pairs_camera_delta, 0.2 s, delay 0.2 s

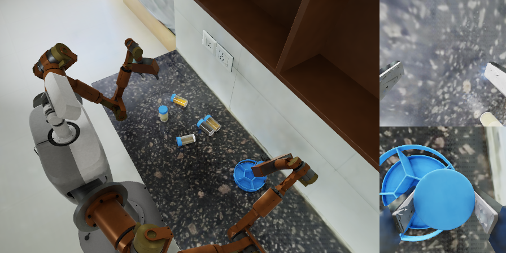R 333 184 1189, -15 20 97, 92 -33 21, 47. L -228 -286 1482, 21 40 89, 94 18 -30, 84. Camera 1185, 0 -55 -84

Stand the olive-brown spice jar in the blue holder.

R: position x=+0 y=+0 z=+0 rotation rx=-0.1 ry=+0.0 rz=+0.0 grip=+12 | L: position x=+0 y=+0 z=+0
